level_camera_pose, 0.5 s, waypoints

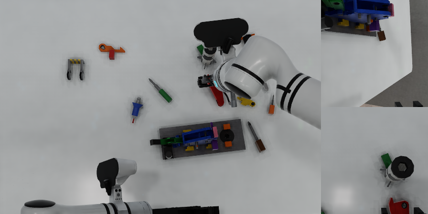R 127 893 282, -2 97 25, 99 -1 13, 43. L 94 814 -9, 86 50 5, 50 -87 3, 21. Camera 929, 0 97 24, 100 0 0
R532723320498597525599499513043 L523704248586550505550413503021

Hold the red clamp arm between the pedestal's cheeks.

R532728323498597526599499511000
